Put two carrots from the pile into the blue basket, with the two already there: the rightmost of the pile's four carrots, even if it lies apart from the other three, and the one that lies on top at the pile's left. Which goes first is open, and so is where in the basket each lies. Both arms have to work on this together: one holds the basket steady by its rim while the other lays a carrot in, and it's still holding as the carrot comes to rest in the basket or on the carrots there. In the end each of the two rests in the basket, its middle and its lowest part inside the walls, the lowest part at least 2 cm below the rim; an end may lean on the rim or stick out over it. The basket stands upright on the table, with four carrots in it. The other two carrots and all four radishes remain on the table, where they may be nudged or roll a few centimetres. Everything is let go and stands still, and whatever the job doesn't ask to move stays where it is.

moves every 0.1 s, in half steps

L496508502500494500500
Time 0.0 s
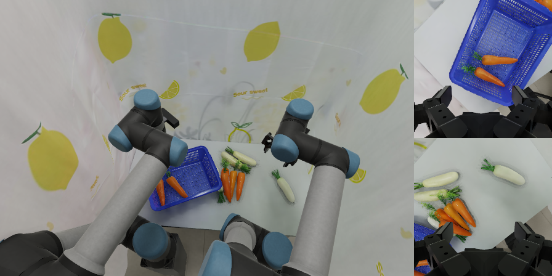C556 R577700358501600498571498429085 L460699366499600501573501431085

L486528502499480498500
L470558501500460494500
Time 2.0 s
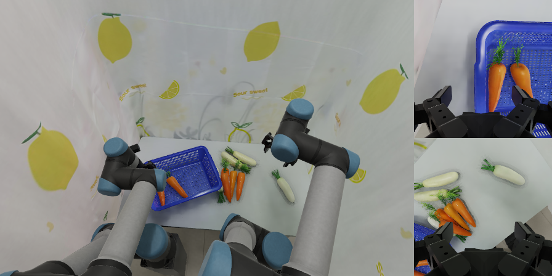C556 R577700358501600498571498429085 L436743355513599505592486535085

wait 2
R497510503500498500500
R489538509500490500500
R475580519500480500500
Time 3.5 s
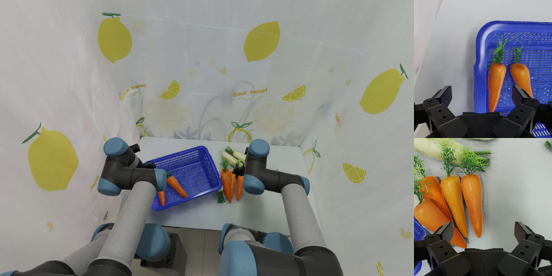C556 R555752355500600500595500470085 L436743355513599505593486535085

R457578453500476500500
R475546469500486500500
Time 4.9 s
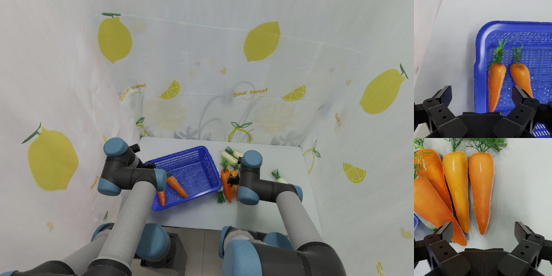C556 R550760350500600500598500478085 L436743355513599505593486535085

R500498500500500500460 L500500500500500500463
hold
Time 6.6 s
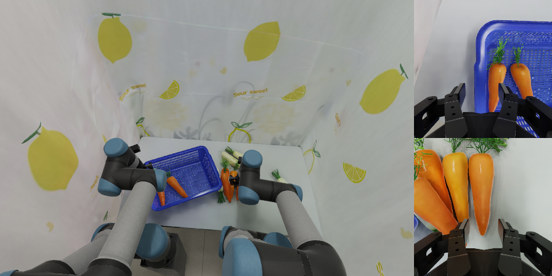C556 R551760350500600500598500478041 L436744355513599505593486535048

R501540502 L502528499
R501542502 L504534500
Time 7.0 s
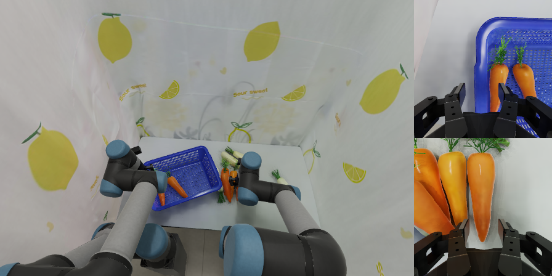C556 R551765351500600500598500478041 L436748355513599505593486534048

R503534507 L505538502
R505530511 L505536502
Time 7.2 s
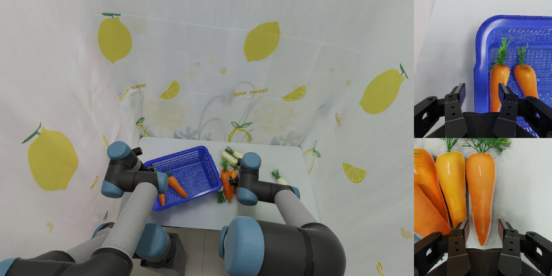C556 R551767352500600500598500478041 L436750355513599505593486534048

R506526515 L505530502
R508524519 L504524500
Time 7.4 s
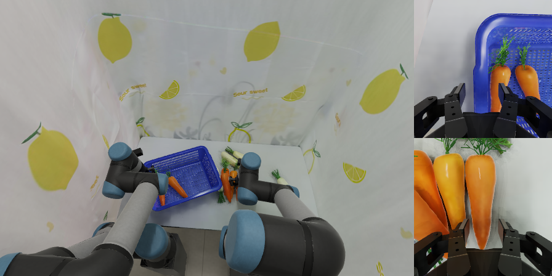C556 R551768352500600500598500478041 L436752355513599505593486534048

R508522520 L504516500
R512520523 L503510501
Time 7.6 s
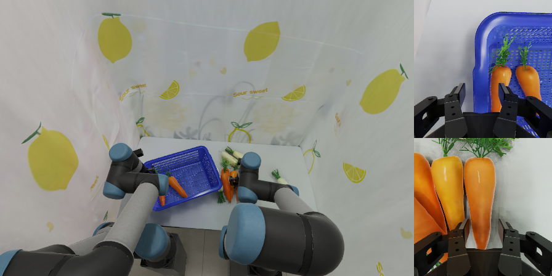C556 R552769354500600500598500478041 L437753355513599505593486534048

R512518523 L503506501
R512518525
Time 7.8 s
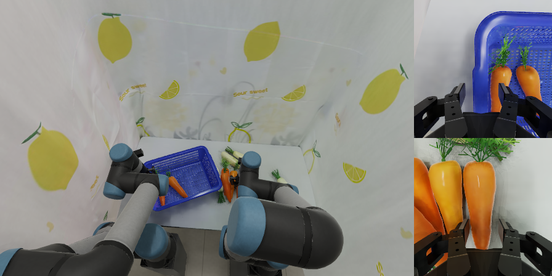C556 R552770355500600500598500478041 L437754355513599505593486534048

R510514520498500501460 L500502500500500500460
R507510512498500501460 L500502500500500500460
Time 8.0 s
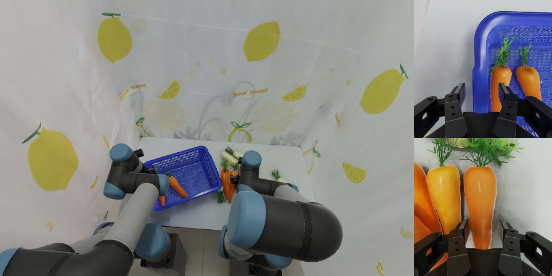C556 R553771356500600500598500478041 L437754355513599505593486534048

R505508507498500501460 L500500500500500500460
R502504504
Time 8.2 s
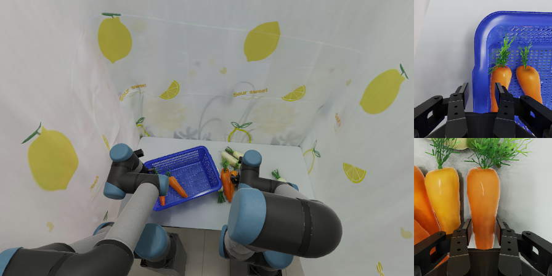C556 R553772357500600500598500478032 L437754355513599505593486534030

R501504502500500500466 L500500500500500500462
R499498498500500500469 L500500500500500500478
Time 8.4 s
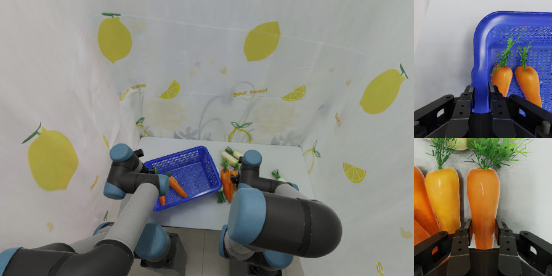C556 R554772357500600499598500478030 L437754355513599505593486534017

R499498498500500500470 L500500500500500500483
R499498498500500500470 L500500500500500500483
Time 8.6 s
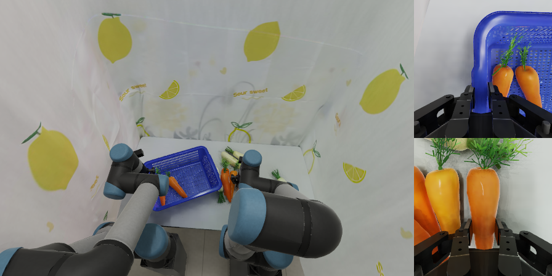C556 R554771357500600500598500478030 L437754355513599505593486534017

R499488498 L500500500500500500483
R499478498
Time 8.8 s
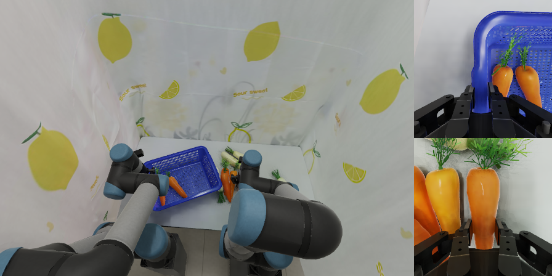C556 R554771357500600500598500478030 L437754355513599505593486534017

R500470500
R500466500
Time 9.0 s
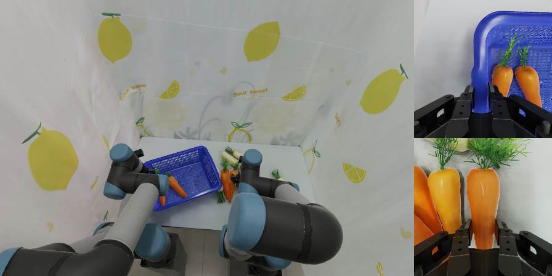C556 R553769357500600499598500478030 L437754355513599505593486534017

R500466500
R500468500
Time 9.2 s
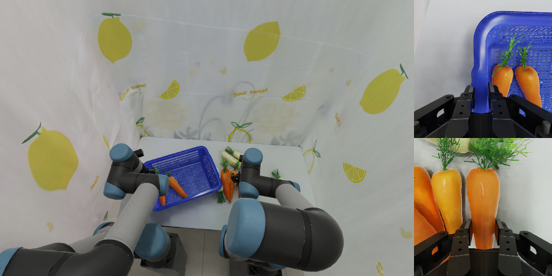C556 R553767357500600499598500478030 L437754355513599505593486534017

R500474500
R500476500
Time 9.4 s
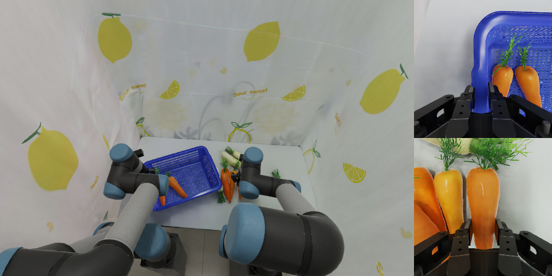C556 R553766357500600499598500478030 L437754355513599505593486534017

R500478500
R500478500
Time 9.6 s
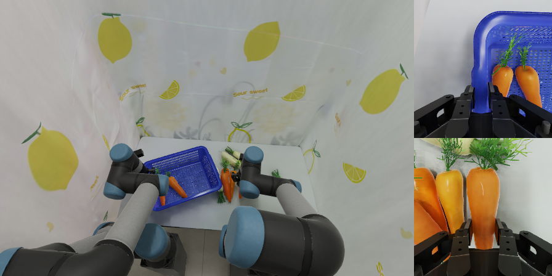C556 R553764357500600499598500478030 L437754355513599505593486534017

R500480500
R500482500
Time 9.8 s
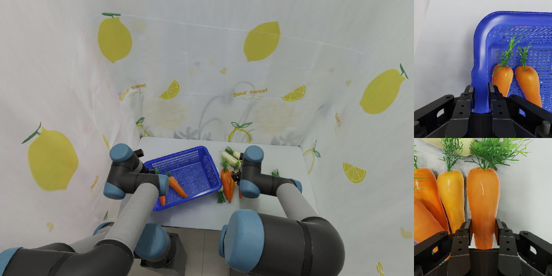C556 R553763357500600499598500478030 L437754355513599505593486534017

R500484500
R500484500
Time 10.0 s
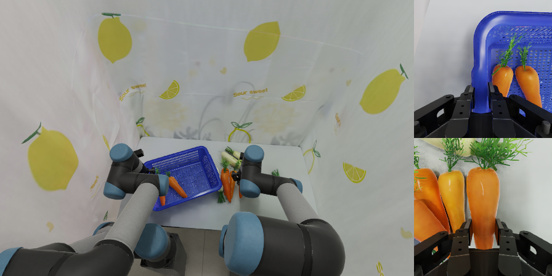C556 R553762357500600499598500478030 L437754355513599505593486534017

R500486500
R500488500
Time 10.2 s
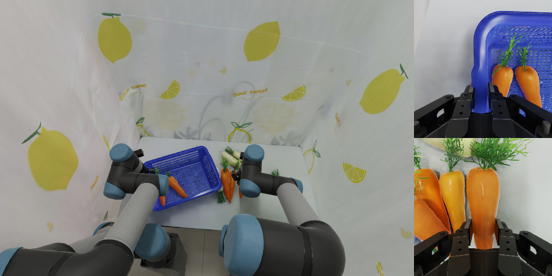C556 R553761357500600499598500478030 L437754355513599505593486534017

R500488500
R500490500
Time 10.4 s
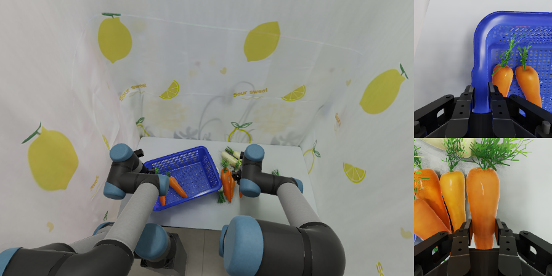C556 R553760357500600499598500478030 L437754355513599505593486534017

R500490500
R500490500
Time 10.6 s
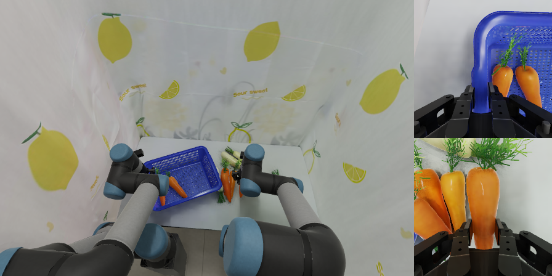C556 R553760357500600499598500478030 L437754355513599505593486534017

R500492500
R500492500
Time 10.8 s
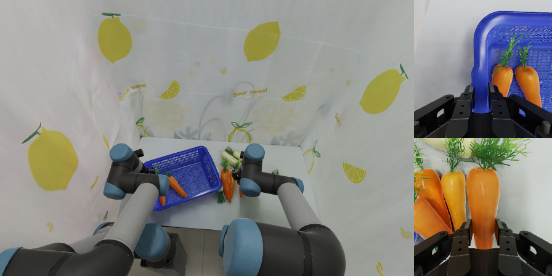C556 R553759357500600499598500478030 L437754355513599505593486534017

R500492500
R500492500
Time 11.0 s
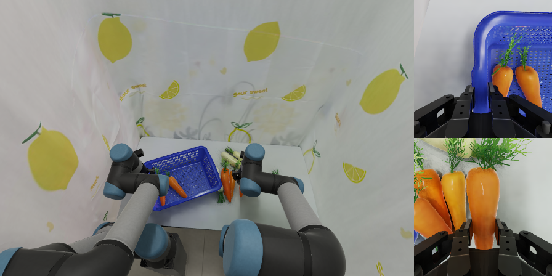C556 R553759357500600499598500478030 L437754355513599505593486534017

R500490500
R500490500
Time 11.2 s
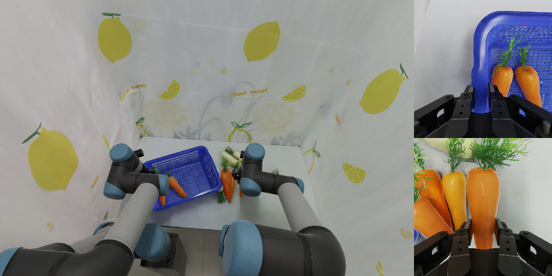C556 R553759357500600499598500478030 L437754355513599505593486534017

R500492500
R500494500
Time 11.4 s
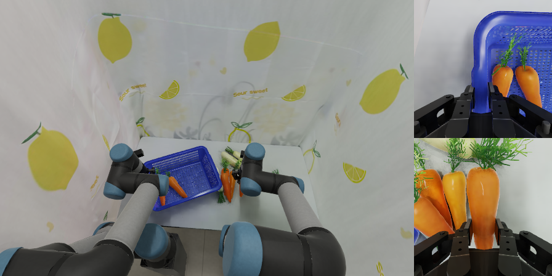C556 R553758357500600499598500478030 L437754355513599505593486534017

hold
hold
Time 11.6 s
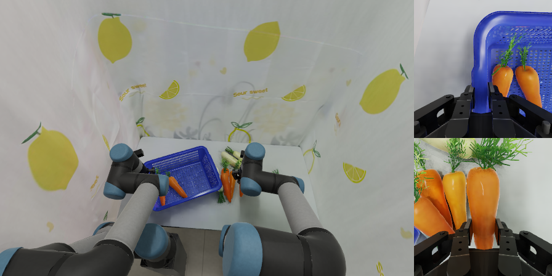C556 R553758357500600499598500478030 L437754355513599505593486534017

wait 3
R491494504500492500490
R467478514500470500490
